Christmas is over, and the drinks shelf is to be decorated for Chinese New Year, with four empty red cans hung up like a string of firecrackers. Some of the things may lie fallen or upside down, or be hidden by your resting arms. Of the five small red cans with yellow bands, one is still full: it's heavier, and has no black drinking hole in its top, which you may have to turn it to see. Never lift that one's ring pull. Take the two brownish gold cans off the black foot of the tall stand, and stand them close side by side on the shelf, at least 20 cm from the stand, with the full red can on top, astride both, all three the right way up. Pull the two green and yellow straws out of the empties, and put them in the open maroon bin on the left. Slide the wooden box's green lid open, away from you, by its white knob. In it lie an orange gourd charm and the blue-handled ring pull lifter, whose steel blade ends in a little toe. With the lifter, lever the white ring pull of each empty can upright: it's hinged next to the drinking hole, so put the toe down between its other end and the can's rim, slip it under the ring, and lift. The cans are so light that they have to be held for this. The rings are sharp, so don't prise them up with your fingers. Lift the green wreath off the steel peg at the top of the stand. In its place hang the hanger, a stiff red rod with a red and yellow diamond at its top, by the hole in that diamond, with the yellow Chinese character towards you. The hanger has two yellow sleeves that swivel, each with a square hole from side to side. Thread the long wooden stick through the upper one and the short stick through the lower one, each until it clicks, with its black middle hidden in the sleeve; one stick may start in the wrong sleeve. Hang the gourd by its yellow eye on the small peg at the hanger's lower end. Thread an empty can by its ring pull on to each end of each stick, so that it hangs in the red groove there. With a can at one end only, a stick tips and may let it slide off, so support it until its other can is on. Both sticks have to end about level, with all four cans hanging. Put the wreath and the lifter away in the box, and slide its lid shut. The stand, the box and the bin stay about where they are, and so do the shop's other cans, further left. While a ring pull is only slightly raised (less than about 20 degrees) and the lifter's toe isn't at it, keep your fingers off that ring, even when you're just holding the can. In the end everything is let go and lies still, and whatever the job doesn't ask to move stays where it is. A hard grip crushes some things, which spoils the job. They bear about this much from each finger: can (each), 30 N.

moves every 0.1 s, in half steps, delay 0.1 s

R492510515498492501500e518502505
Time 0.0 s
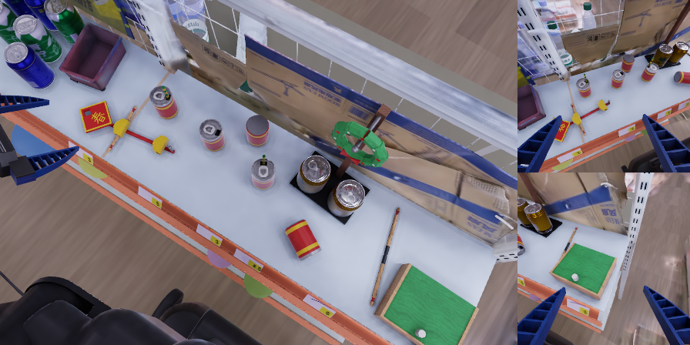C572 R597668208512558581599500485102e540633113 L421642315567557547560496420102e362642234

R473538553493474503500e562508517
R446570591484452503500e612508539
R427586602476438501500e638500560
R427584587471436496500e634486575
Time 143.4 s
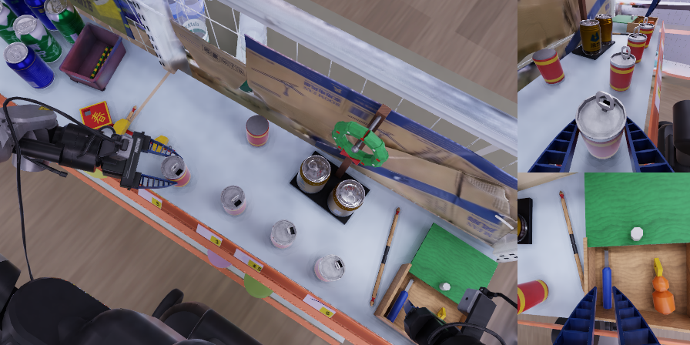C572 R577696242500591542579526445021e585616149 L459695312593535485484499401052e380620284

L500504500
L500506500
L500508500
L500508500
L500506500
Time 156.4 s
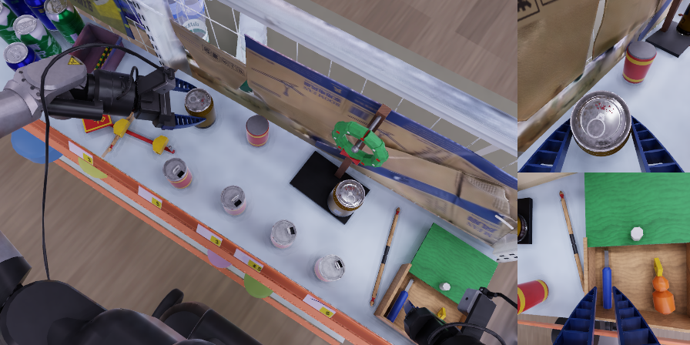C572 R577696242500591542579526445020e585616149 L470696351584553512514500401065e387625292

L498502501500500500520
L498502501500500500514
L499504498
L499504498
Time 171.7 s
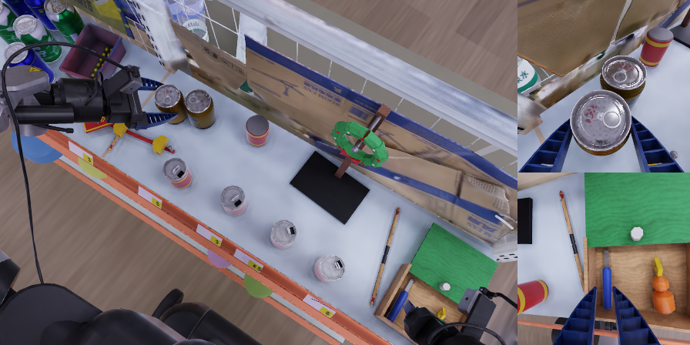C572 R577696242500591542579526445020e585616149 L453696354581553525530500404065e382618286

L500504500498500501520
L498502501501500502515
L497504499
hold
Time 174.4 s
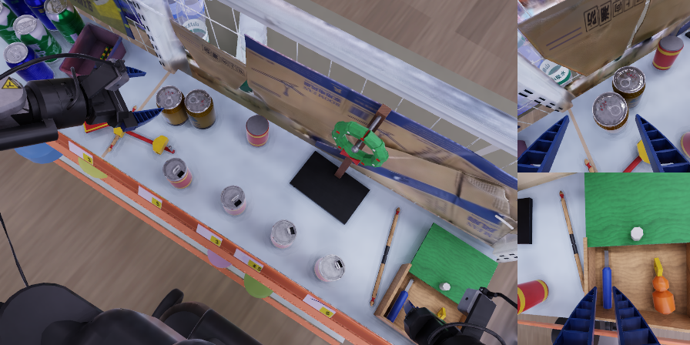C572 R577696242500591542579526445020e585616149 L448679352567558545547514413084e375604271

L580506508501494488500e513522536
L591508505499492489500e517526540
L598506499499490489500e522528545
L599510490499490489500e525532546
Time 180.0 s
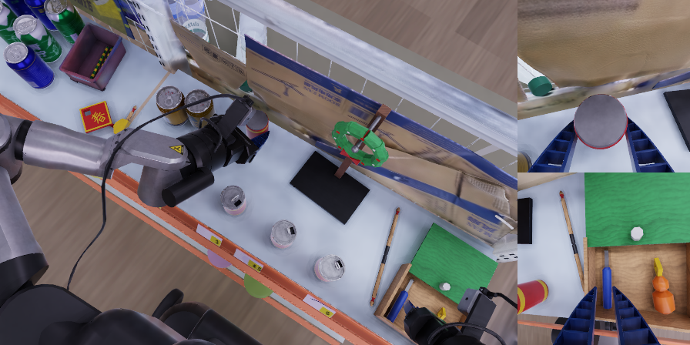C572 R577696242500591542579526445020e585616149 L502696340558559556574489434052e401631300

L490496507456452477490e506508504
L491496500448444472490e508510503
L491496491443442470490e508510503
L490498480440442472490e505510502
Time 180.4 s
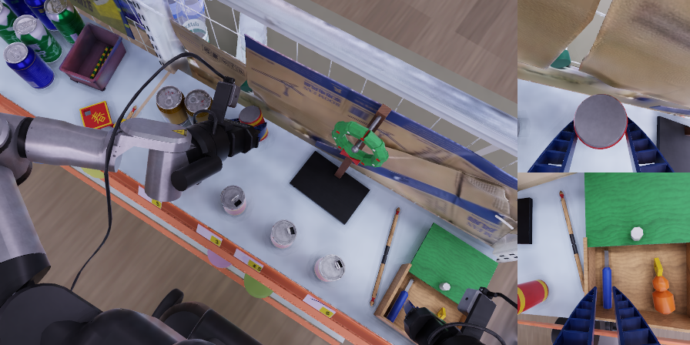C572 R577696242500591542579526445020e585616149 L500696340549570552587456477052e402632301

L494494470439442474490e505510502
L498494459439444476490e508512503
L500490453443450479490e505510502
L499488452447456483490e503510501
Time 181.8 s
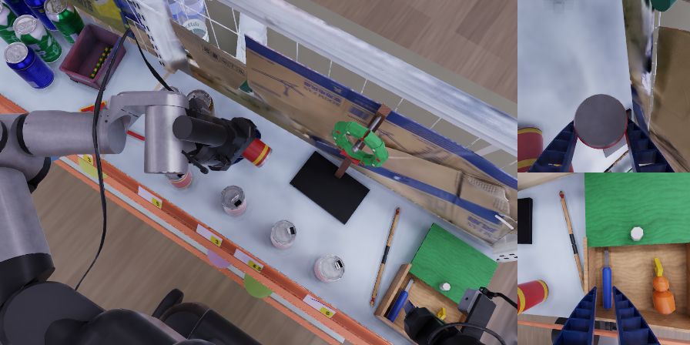C572 R577696242500591542579526445020e585616149 L499693324544587523561453563052e403637301

L493542490431446482490e490550489
L492544493417436476490e485562483
L493532499422438476490e483558479
L493520503445456482490e488540484
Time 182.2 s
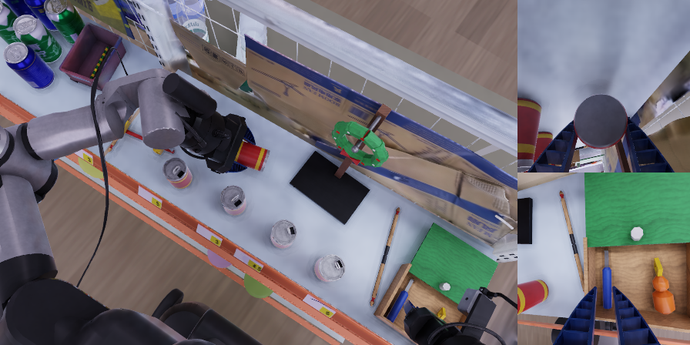C572 R577696242500591542579526445020e585616149 L497700322553585496522491597052e402645299

L497508504477482493490e494518492
L498502501495496498490
hold
hold
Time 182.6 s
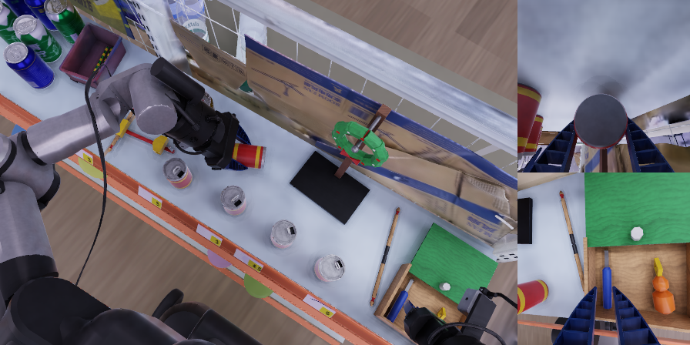C572 R577696242500591542579526445020e585616149 L497702323556582492514500599052e401648297

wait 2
L500500500
L498504501
L496508502500498500490
L496508502
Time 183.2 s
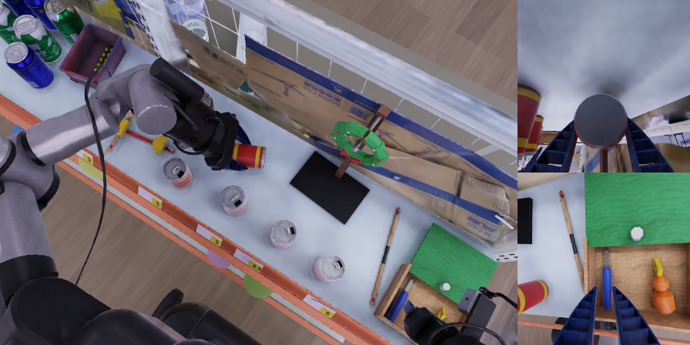C572 R577696242500591542579526445020e585616149 L497702323556582492514500599052e400649297

L497508504
L499508503
L498510501
L500510500
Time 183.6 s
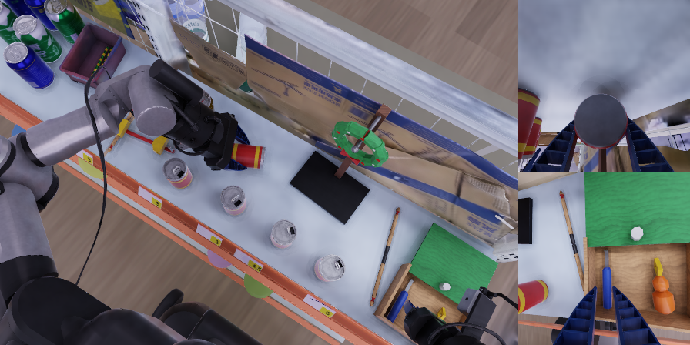C572 R577696242500591542579526445020e585616149 L496703323556582492514500599052e400649297

L500510500
L500510500
L500510500
L500506500499500498514
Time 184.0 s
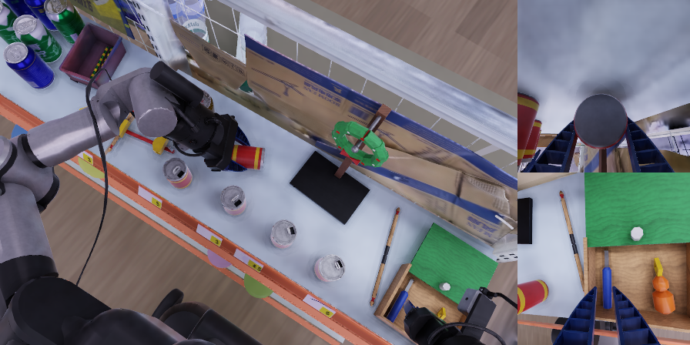C572 R577696242500591542579526445020e585616149 L496705323556582492514500599052e400650297

L500504500499500498505
hold
hold
hold
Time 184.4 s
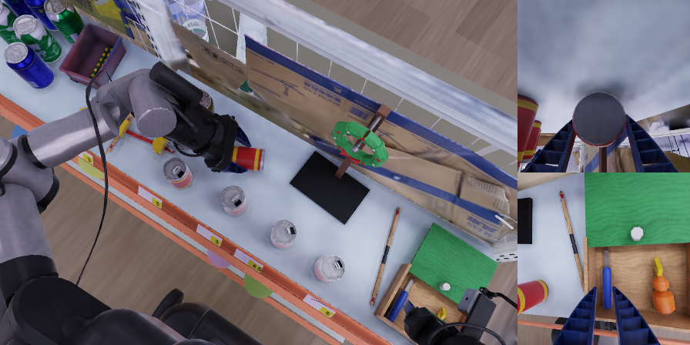C572 R577696242500591542579526445020e585616149 L497705323557582492514500599057e400650296

hold
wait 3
L498500501500500500528
L498500501500500500528
L500500500500500500517
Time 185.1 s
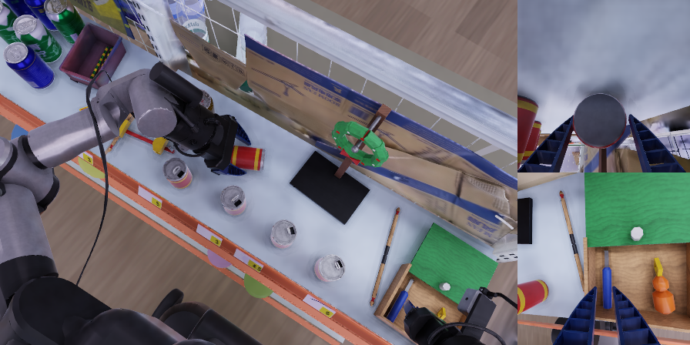C572 R577696242500591542579526445020e585616149 L496705323557582492514500599082e400650296

hold
hold
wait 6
L500490500504504500500e498492501
L502470499514516497500e493478503
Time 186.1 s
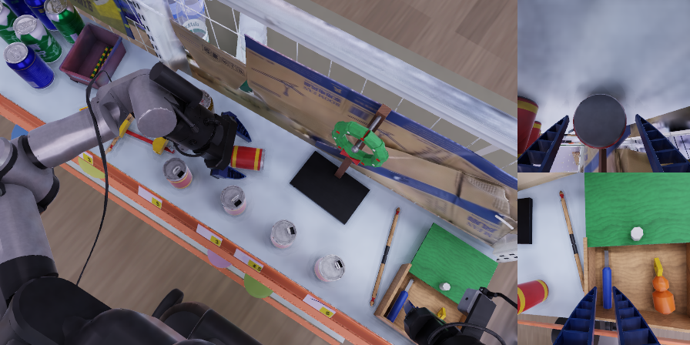C572 R577696242500591542579526445020e585616149 L496705323557582492514500599084e399648297

L505444496529532495500e487458506
L504426489537542493500e483442506
L503418483541548493500e481434502
L498422479542550495500e481432498
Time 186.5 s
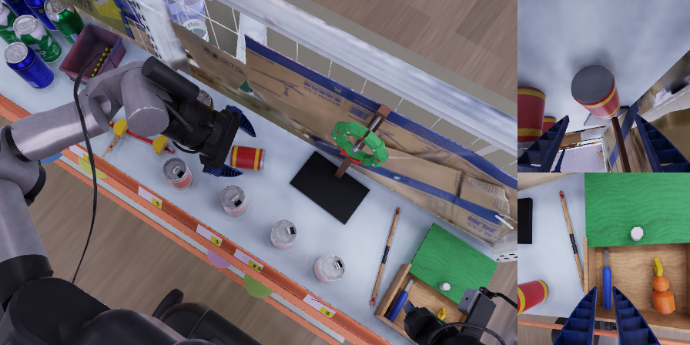C572 R577696242500591542579526445020e585616149 L497691321559581495541475588084e397640297

L495430476538546497500e482438495
L492448479530534499500e483452493
L496468487520520499500e488470494
L497488495509508500500e496486497
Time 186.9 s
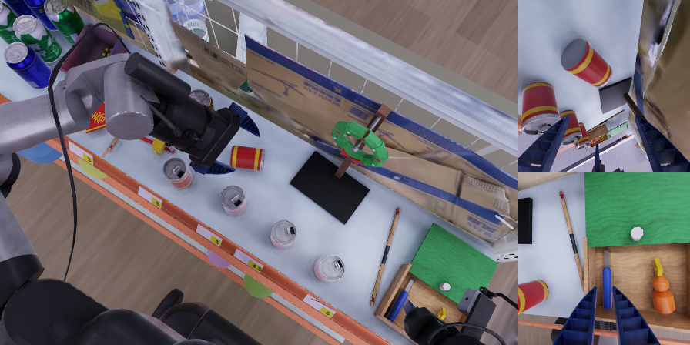C572 R577696242500591542579526445020e585616149 L496680317559581498560457567084e394630297

hold
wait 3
Le500500500
L500502500503506501500e503502501
L500504500505510502500e504502503
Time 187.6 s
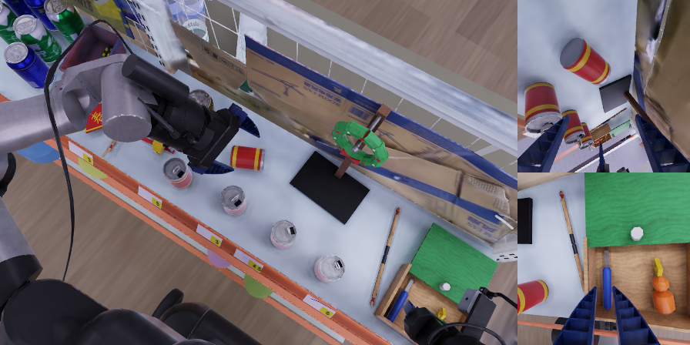C572 R577696242500591542579526445020e585616149 L496680317559581498562456565084e394629296

L503504501507514501500e506504504
L503506501512518501500e509504505
L504508503515522504500e510504506
L504510503518526505500e512504507
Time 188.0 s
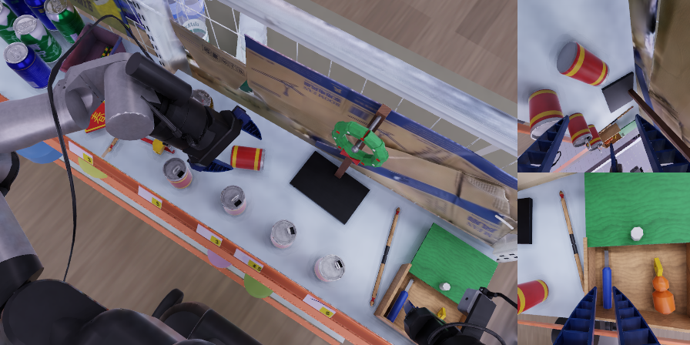C572 R577696242500591542579526445020e585616149 L496681317557582497571452552084e395630297

L504510503520530504500e515504508
L504512503520534504500e515504508
L504512503521536506500e518504509
L504512503522538505500e520504510
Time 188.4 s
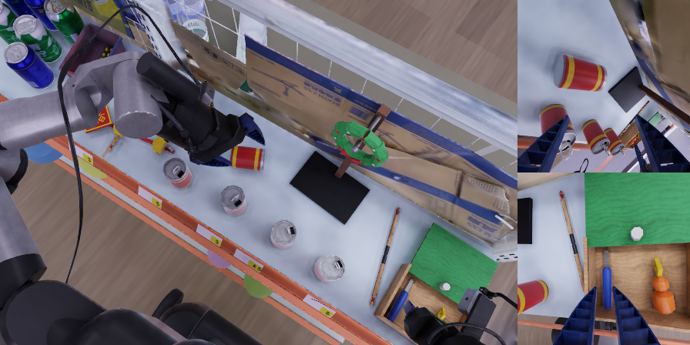C572 R577696242500591542579526445020e585616149 L497684317554584496582449525084e398630299

L504512503525542506500e520504510
L504514503525544506500e523504511
L506512504525546506500e525504510
L504514505526548507500e526502512
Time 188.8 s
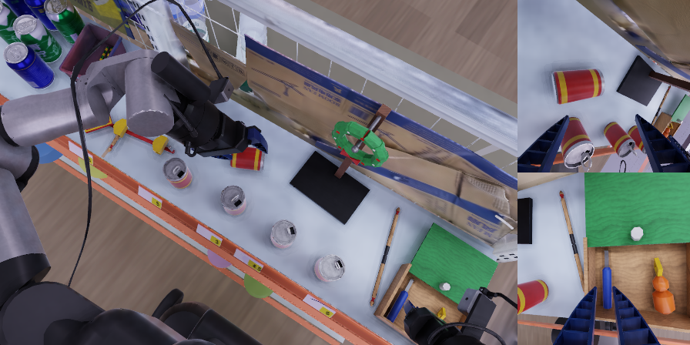C572 R577696242500591542579526445020e585616149 L497686317549587495586451487084e402631301

L504512503526550507500e528502511
L504512503524550508500e527500509
L502512504524552508500e527500509
L502512504524552508500e527500509
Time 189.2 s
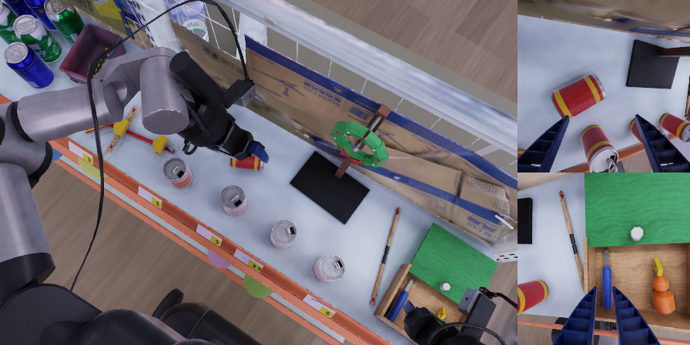C572 R577696242500591542579526445020e585616149 L498689318542591494576462447084e407631303

L502512504521552507500e527498509
L502510504520552508500e529496508
L500510504520550508500e528496507
L502508504520548508500e526498507
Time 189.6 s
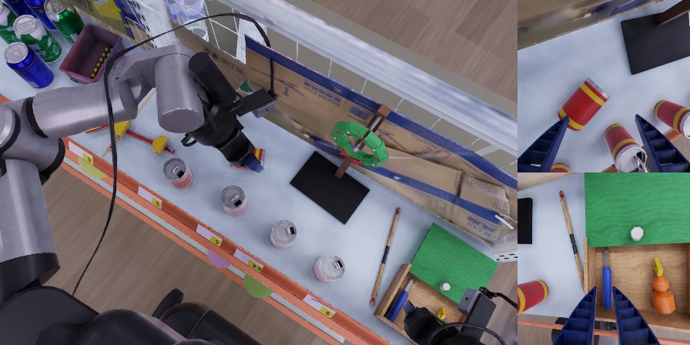C572 R577696242500591542579526445020e585616149 L498691318534594494551476417084e412631304

L500508504518546509500e528496507
L500506504516546510500e525496506
L498506505515542508500e524496504
L500504504512540507500e521496503
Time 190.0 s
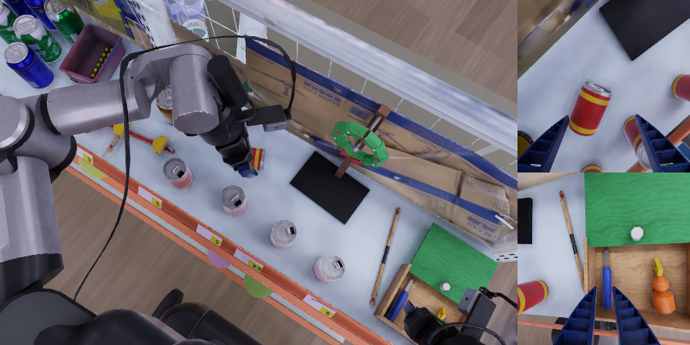C572 R577696242500591542579526445020e585616149 L497692319526596495521489403084e417630305

L498504505511536508500e521494503
L500502504511532508500e520496504
L500502504510528506500e517496503
L500502504507524505500e514496502
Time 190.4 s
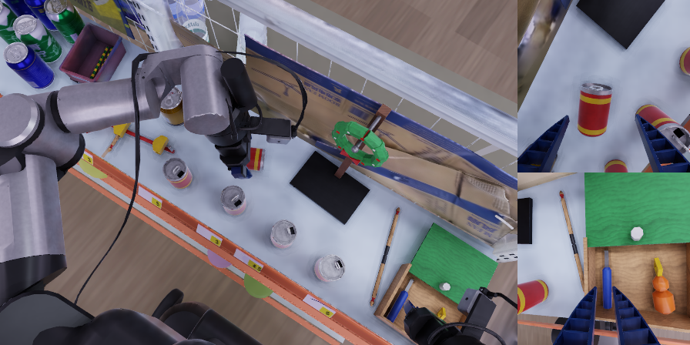C572 R577696242500591542579526445020e585616149 L497693319520598496496497400084e420629306

L497502504504518505500e512498501
L499500503504512503500e509498500
L499500503504508503500e505498502
Le504500500
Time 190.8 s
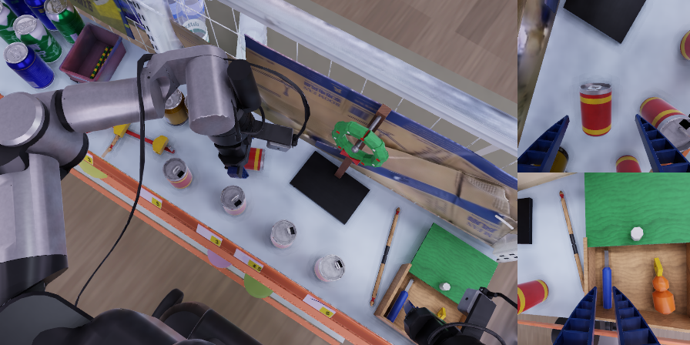C572 R577696242500591542579526445020e585616149 L496693320518598497486500401084e422628306

hold
hold
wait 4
L504528505e504512500
L511580514e513534500
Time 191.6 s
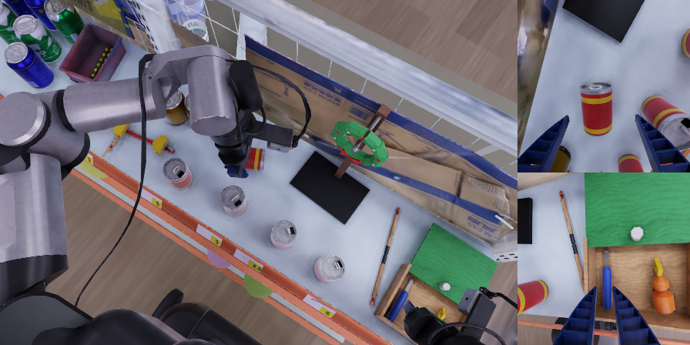C572 R577696242500591542579526445020e585616149 L497694321518598498486501401084e423630306

L506598513e513540500
L497558504e507524501
L498514501
hold
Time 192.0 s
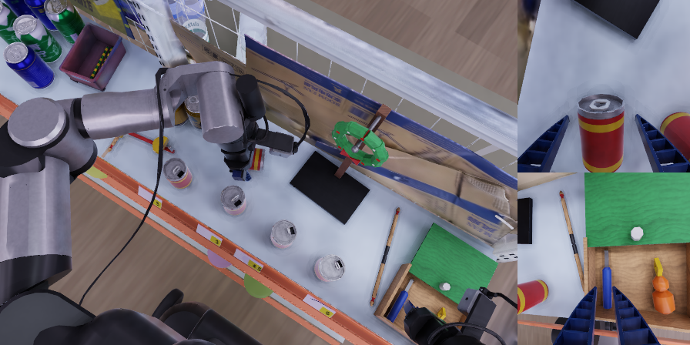C572 R577696242500591542579526445020e585616149 L498707322517598498486500401084e424634306

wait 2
L502500499500498500491
L502500499500498500491
L500500500500500500482
L500500500500500500482
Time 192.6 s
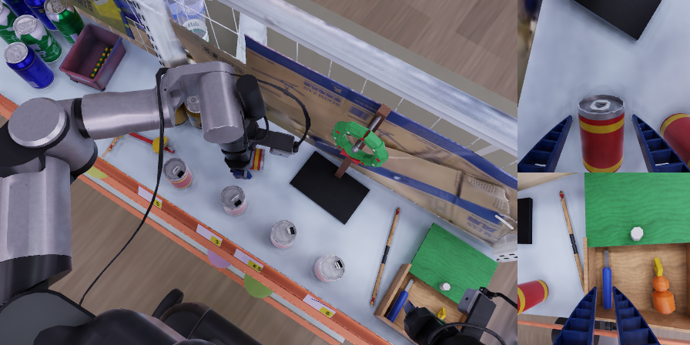C572 R577696242500591542579526445020e585616149 L498707322517598498486500401071e424634306

L500500500500500500482
L500500500500500500482
L500500500500500500482
L500500500500500500482
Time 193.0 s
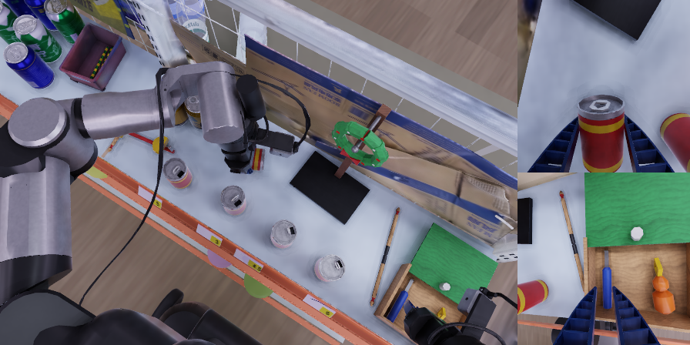C572 R577696242500591542579526445020e585616149 L498707322517598498486500401052e424634306

L500500500500500500491
L500500500500500500491
L500488500500500500491
L500476500
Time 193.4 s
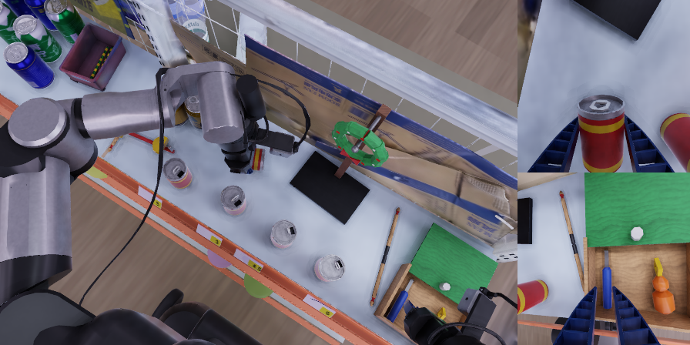C572 R577696242500591542579526445020e585616149 L498706322517599498486500401052e424634306

L501466502
L503478501
L502490499
hold
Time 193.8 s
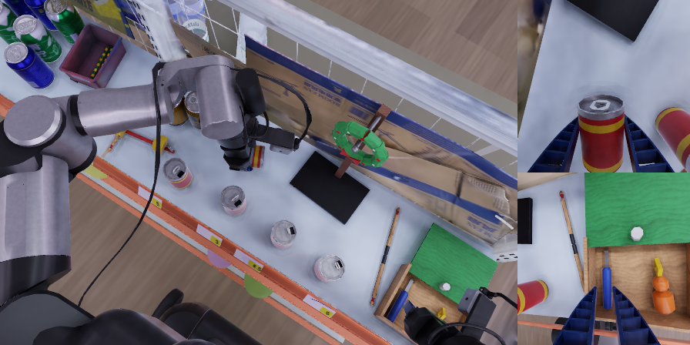C572 R577696242500591542579526445020e585616149 L498703322517599498486500401052e424632306

hold
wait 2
L515498495497500488490e486508498
L544492490492502461490e454528493
L556480491494500441490e426542485
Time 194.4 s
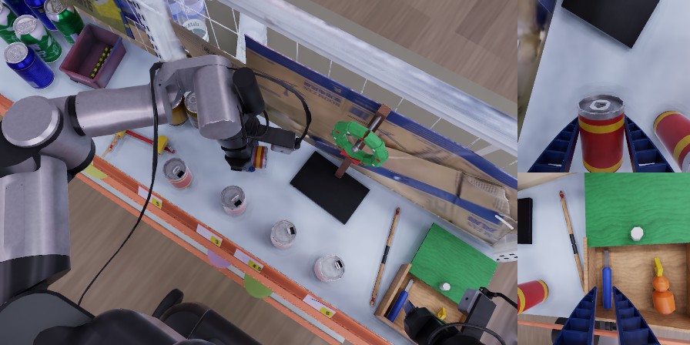C572 R577696242500591542579526445020e585616149 L503701321529595495485500401052e421634306

L537476498497498453490e434534483
L511488499499498480490e469514491
hold
hold
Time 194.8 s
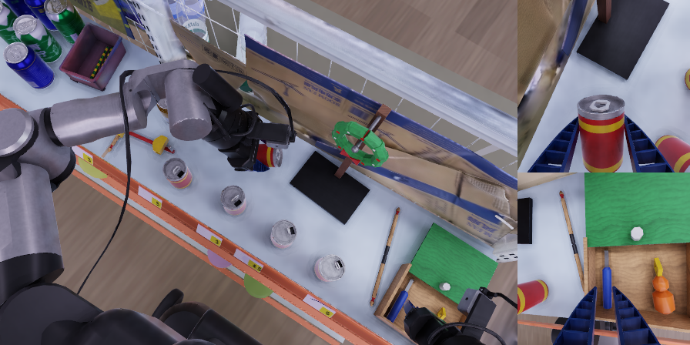C572 R577696242500591542579526445020e585616149 L508698321548587495486502401052e412638304

hold
hold
L504502498498500496490e497504499
L511502495497500490490e494512496
L522502491494498483490e488522493
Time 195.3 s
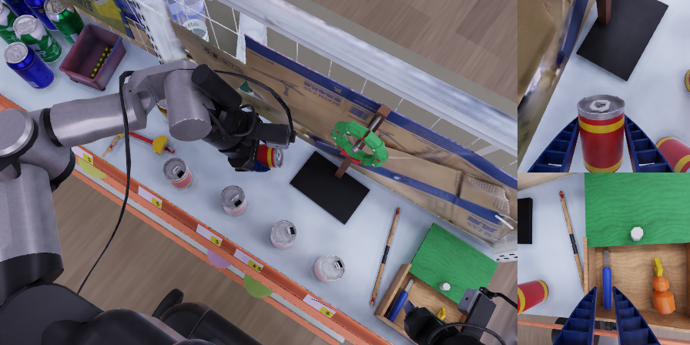C572 R577696242500591542579526445020e585616149 L509698321551586494486501401052e411640303

L532502489492496475490e481534489
L538498486493494468490e474544484
L537492489492490461490e466550476
L533482499492484457490e458554469
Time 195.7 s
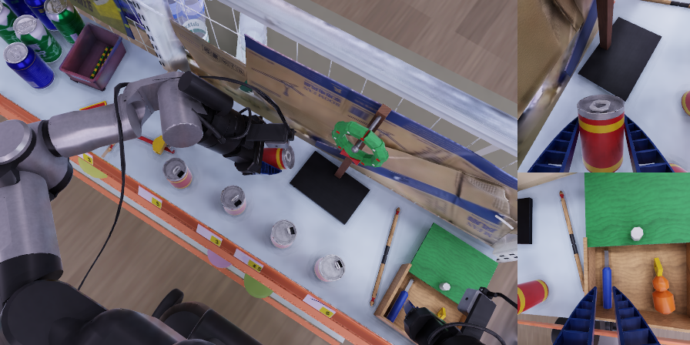C572 R577696242500591542579526445020e585616149 L516696319570572494491500400052e406647300

L522474514492478453490e452556461
L507464528496474451490e448554452
L485456543498470450490e442550444
L464450555501464451490e440546436
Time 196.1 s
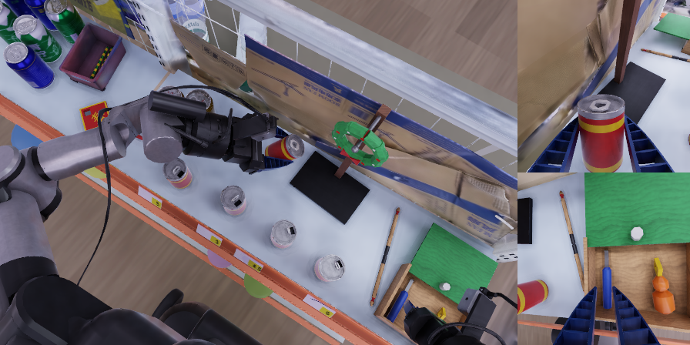C572 R577696242500591542579526445020e585616149 L519688325590542507509498400052e396657291

L439448567504458454490e439538430
L416446574509456458490e439530425
L394448576511454463490e441520424
L379448572511452468490e445512422
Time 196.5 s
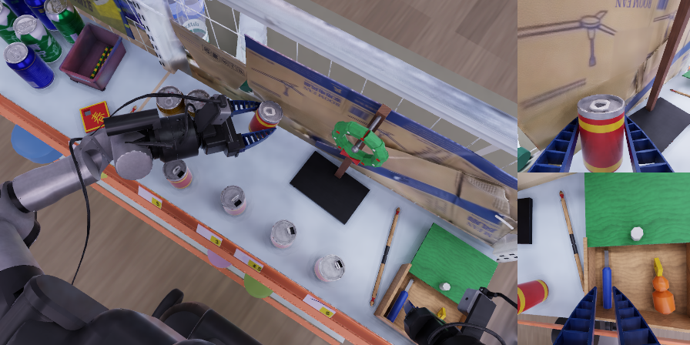C572 R577696242500591542579526445020e585616149 L503676340592511537538497408052e384663277

L370450563514454473490e448504425
L367452551516458479490e454496429
L373456540516460483490e460492435
L387460528514466489490e468490442
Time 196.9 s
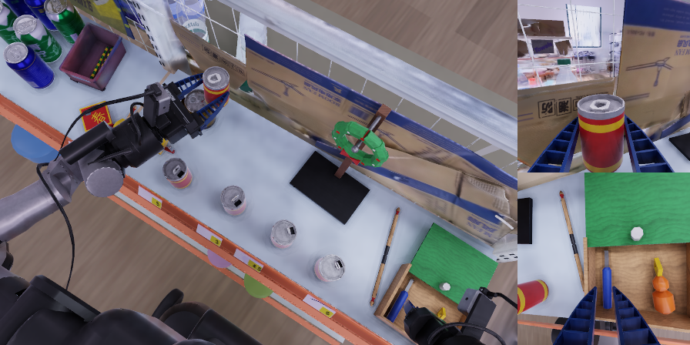C572 R577696242500591542579526445020e585616149 L477665352576491564564499423052e375663263

L406466517511474490490e475490454
L429474510510480493490e482490467
L458486505507488497490e490494480
L485496501e496498491
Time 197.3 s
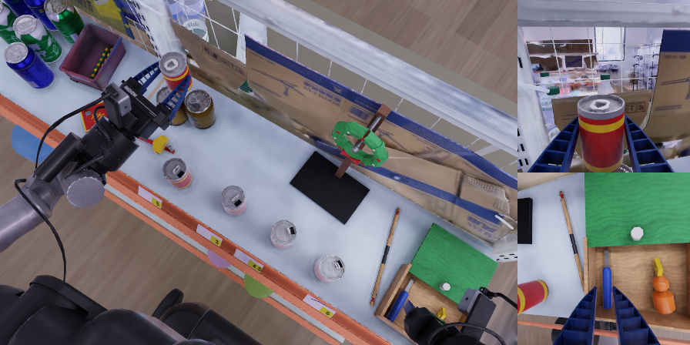C572 R577696242500591542579526445020e585616149 L462660354566483573575500433052e371662256

hold
hold
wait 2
L500512500
L500524500
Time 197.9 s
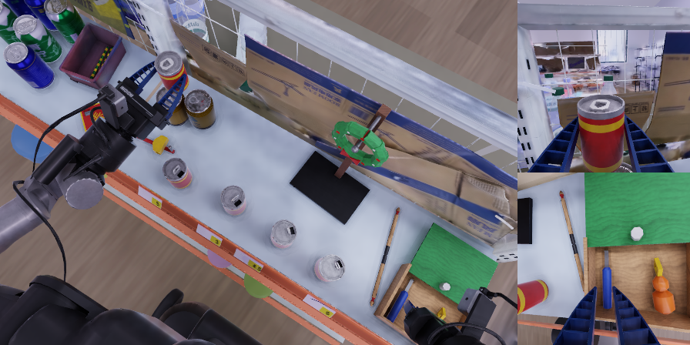C572 R577696242500591542579526445020e585616149 L462660354565482573575500434052e371661256

L498530501
L500526500
L501522502
L501520502
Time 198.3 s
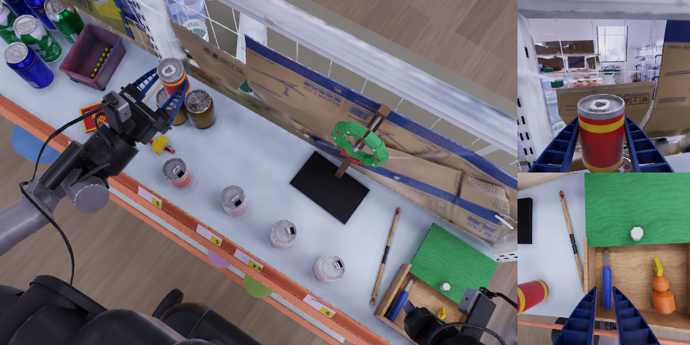C572 R577696242500591542579526445020e585616149 L462666354565482574575500434052e371662256

L501518502
L501516502
L501514502
L501512502
